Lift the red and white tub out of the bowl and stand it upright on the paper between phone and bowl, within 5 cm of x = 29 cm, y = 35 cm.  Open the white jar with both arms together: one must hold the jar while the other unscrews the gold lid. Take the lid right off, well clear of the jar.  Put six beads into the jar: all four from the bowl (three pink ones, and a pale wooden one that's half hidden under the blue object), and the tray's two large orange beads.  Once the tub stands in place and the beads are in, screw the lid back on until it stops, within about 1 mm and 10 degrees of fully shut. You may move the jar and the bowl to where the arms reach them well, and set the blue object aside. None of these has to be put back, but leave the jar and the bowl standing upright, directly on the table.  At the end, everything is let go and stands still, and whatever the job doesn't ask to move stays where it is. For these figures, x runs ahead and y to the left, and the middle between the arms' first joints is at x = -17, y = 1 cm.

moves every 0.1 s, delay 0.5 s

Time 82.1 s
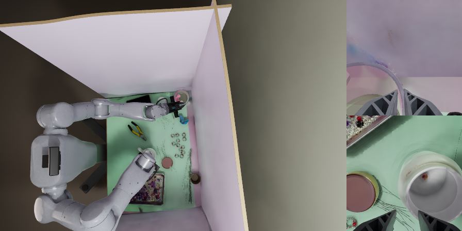C583 R467818225500600500420500560018e435698181 L522846317578553532525521405005e394798300

hold
hold
L497490496
L493481492
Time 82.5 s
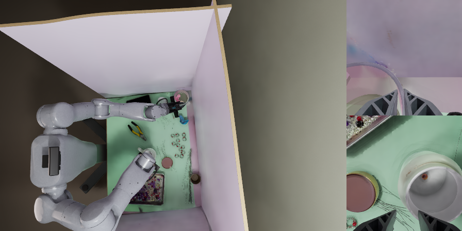C583 R467818225500600500420500560018e435698181 L522846316578554532525521405005e394798300

L484476480500503499495
L477477472500506499495
L470488462499511500495
L466497456500515500495
L463504453500517501495
L463505453500517501495
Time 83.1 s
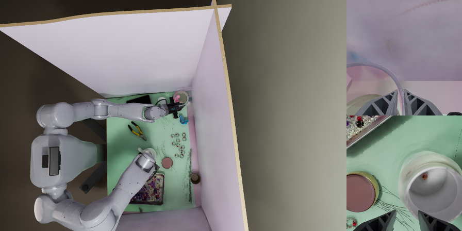C583 R467818225500600500420500560018e435698181 L520841313578553532524521405005e391798300

L463504454501517500495
L463504453501517500495
L463505454500517501495
L463505456500517501495
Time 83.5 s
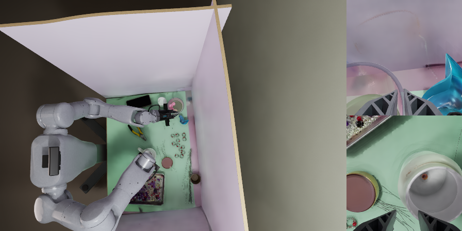C583 R467818225500600500420500560018e435698181 L509836297583553518508520402005e379801303

L463506461500517500495
L463508464500518500495
L463510469501518501495
L463511472501518501495
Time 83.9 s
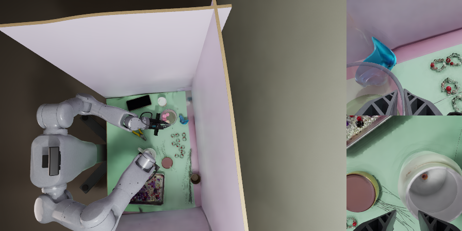C583 R467818225500600500420500560018e435698181 L495837277585553498484521403005e368800309

L464511475500517501495
L465512477501517501495
L477512485501511500495
L487512492500505500495
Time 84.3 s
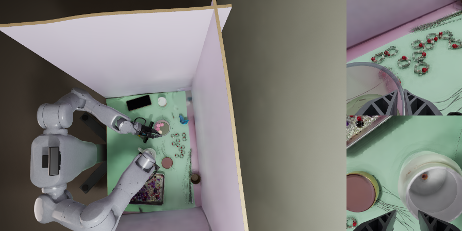C583 R467818225500600500420500560018e435698181 L480839261582553476461521410005e361796316

L494509497500502501517
L496505500500501501517
L499502501500501501513
L499502501
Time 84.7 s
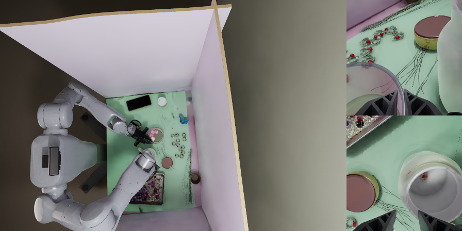C583 R467818225500600500420500560018e435698181 L468843250574553458441521422005e359792323

hold
hold
hold
hold
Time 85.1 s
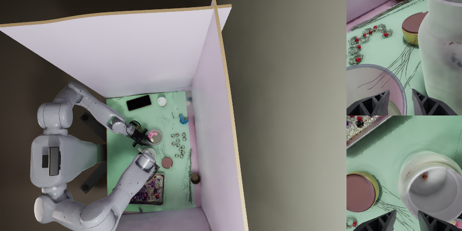C583 R467818225500600500420500560018e435698181 L465846248573553456438521424020e358791323

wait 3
R501502510502503500500 L494496504
R502503520505506501500 L489492507
R504506535508509501506 L480486511
R505507545510512501506 L474482513
R505510553512514501509 L463488505496499502506
R506512557514516501506 L455494497492498505506
R503520547512513501506 L455503490491499507509
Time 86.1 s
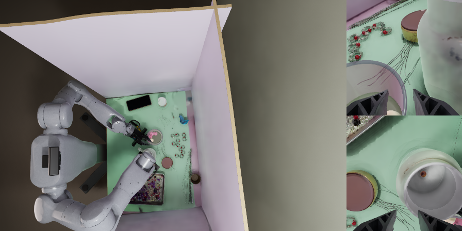C583 R468819227500600502422498563018e435699182 L464845250572553455438520424022e357789325

R501528536510510501500 L461507487491499507506
R499528522506507501500 L471507488493498505506
R498524512504505501500 L478505490494499504500
R498513506502502501500 L488501493496500502500
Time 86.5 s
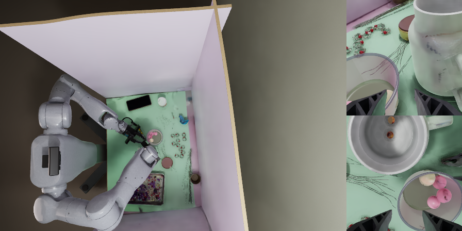C583 R470822246501598518437487576027e438705187 L452840253572553454439516423025e349782331

R498505502 L496500497
L499499498
L499499498
L499499498
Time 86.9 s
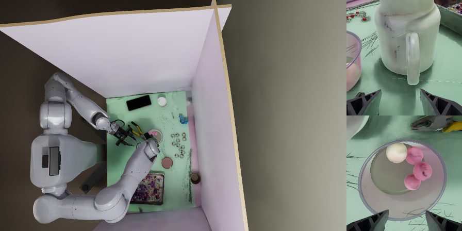C583 R471831258504596529448477582031e441714191 L438842249568553450439503420034e342778331

L499499498
hold
hold
hold
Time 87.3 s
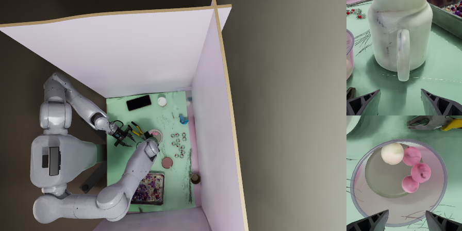C583 R471833259503595530449476582031e442717192 L437842248568553449439500420035e341777331

R499508503501509503500
R499516506501517506500
R498525510501516506500
R498530513501514505500
R497532512500508503500
R498531512
R499525508
R499520505
R500511502500499500469
